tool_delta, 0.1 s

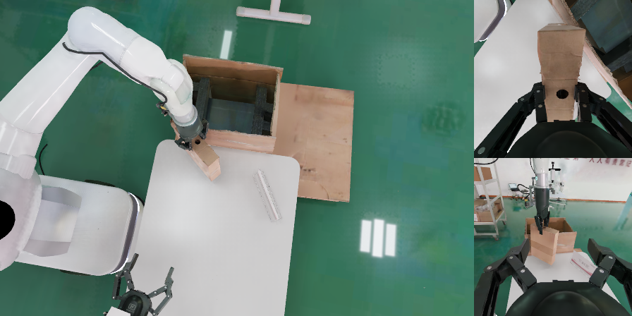R -205 941 -31, 33 12 93, 94 -8 -33, 95. L -131 1143 336, 3 100 -6, 75 1 66, 41. Camera 1416, 0 97 24, 100 0 0

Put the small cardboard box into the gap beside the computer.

L488502451499499483459
